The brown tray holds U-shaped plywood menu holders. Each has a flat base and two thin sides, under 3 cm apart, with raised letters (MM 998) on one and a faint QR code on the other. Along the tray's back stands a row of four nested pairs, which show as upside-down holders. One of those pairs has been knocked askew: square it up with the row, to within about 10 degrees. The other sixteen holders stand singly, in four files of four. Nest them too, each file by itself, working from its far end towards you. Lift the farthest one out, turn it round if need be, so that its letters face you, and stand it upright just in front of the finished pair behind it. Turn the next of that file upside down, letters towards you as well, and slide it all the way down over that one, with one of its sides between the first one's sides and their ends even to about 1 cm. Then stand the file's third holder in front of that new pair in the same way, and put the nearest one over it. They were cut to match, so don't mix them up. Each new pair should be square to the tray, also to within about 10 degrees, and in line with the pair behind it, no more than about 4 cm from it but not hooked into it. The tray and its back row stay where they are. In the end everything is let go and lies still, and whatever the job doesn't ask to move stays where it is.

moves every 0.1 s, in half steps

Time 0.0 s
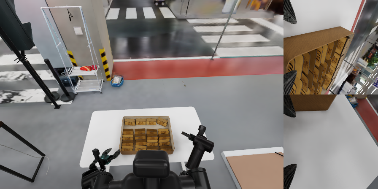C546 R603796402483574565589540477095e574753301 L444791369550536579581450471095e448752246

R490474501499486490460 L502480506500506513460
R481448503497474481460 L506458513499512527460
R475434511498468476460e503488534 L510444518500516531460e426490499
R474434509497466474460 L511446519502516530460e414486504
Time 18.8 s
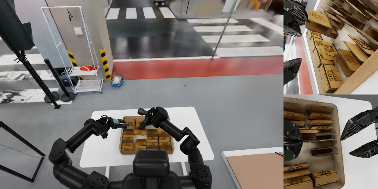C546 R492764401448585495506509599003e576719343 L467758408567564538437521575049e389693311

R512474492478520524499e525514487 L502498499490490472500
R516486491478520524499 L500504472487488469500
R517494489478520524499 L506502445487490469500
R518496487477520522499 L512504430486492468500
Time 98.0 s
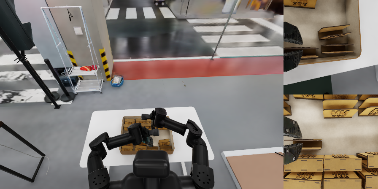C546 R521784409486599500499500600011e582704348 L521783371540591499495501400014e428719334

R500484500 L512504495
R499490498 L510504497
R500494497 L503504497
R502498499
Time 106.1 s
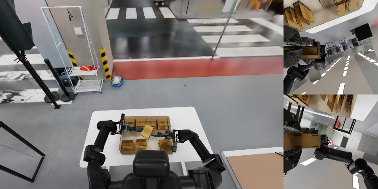C546 R515755382400494506504405469034e610733310 L504755391600506494503405469006e423727326

R510502494 L482496510
R521506490 L466490518
R517510499486506493490 L446496514510500512500
R508510509476514487490 L434502503519502523500
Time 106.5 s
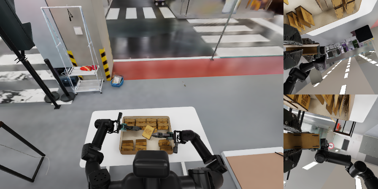C546 R517757382401498510499403475034e611733309 L496754392599511494508407465008e419724326

R506502513471518488490 L439504499523504525506
R506504510470518489490 L451508497523504525506
R506504510470516489490 L465518493525506526500
R505504512471516488490 L472524492526506528500
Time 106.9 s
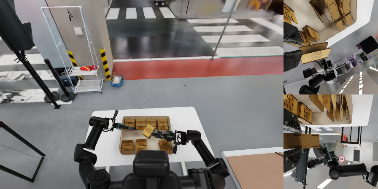C546 R518758385403512522488401499034e614733304 L486757392595531494524418449013e411720323

R505504512471516488490 L480528488525508529500
R505506509470516486490 L480528488525510529500
R504508507470516486490 L480528488523512528500
R501508504471516488490 L480530488522514529500
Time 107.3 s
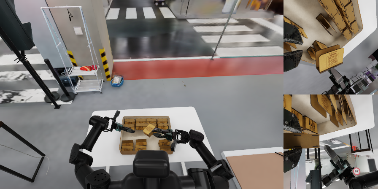C546 R519759389409527531479405523034e617732300 L482763390586551495535434433013e406718319

R500508506471516488490 L474534488523514530500
R500506506470516486490 L471536488522516529500
R500504506471516488490 L469540485522516529500
R500504506471516488490 L471540485520518530500
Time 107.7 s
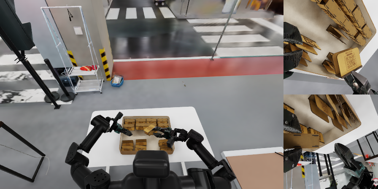C546 R520761391417544534474415546034e618731298 L475771388572569496539455420013e402715317

R501506507470516489490 L473536486519518529500
R498502507471514488490 L477532488518518527500
R496500508471514488490 L478528490516520528500
R495496510473516489490 L484524493515522530500
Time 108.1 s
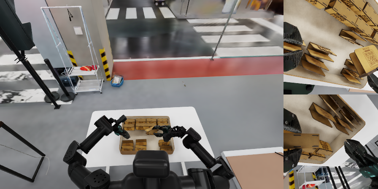C546 R521764393425558533473429565034e617731300 L471777386557582497536472411013e400713317

R495498510473516489490 L488520495515522530500
R494498508473514489490 L489518493513522531500
R495498510471516488490 L492514494512524529500
R494498508471516488490 L493512495510524528500
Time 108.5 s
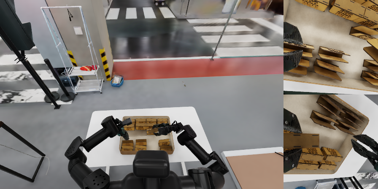C546 R522766395437573526478452585034e611733309 L468781385535594499524490403013e401708321

R492496509474514488490 L492512496509524529500
R494498508474516488490 L495512497507524530500
R496500508474516488490 L495512497507526530500
R495500507473516486490 L495512497506526532500
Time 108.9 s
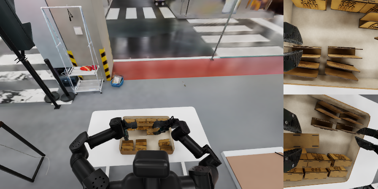C546 R522767396448584516486473595034e604731319 L466784385514599500507499400013e405704327

R496500508473516486490 L496506498503514519500
R495498507471516488490 L502500499501504504500
R498500507471516488490 L496500501
R496500508473516486490
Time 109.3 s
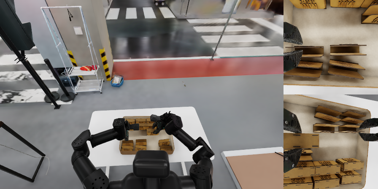C546 R522768396457590502497496600034e596727329 L466784385509600500503500400013e407702329

R497498505485508492490
R497496505e499482514
Re507488505
R504500502
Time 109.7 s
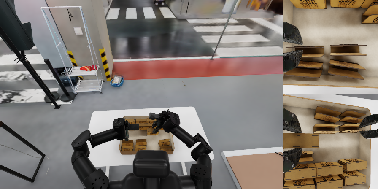C546 R521768397459591499499500600034e594724333 L466784385509600500503500400013e407702329

hold
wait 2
R501502526 L497516500
R499506551 L496532501500502500500
R495508556502500499490 L496540498
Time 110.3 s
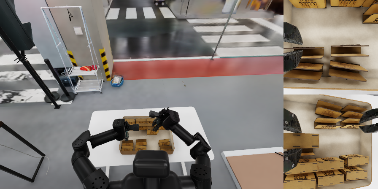C546 R522769404460592499499500600034e592722336 L465788385509600501503501400013e407704329

R494512549e478474527 L499540496
R495524528e489484515 L502530496
R500532513 L502520496
R497546503 L502512499498500501486
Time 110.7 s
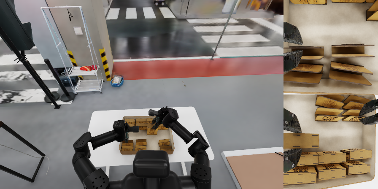C546 R521773409460592500499499600034e590720338 L465793385509600501503501400013e407706328

R496556501 L502508499498500501486
R496562501 L502502499500500500492
R497562503
R497550500 L502484499
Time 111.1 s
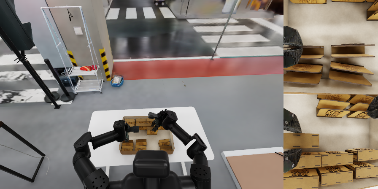C546 R521786411460592500499499600034e587724336 L465794385508600500503500400002e408706328

R496536495 L500468500
R495520497 L501444502
R496512498 L501430502
R496504498 L503448503
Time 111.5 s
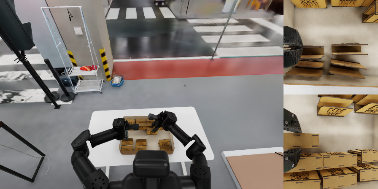C546 R521790411460592500499500600034e586725336 L465783385508600500503500400002e406701329

R496502498500500500514 L501448504
R496502498500500500510 L500436503
R496502498500500500508 L501448507504500499498
R496500498 L501452517512502498498e492488496
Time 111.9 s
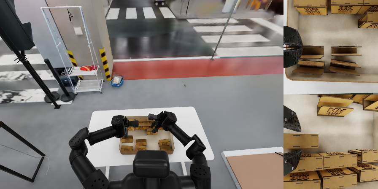C546 R521790410460592500499500600042e586725336 L465773386508600502502502400002e405696330

L504442523516502500498
R499498498 L504454520513500500498
R500476500 L504480507508546504498
R500456500 L500496500506584508498
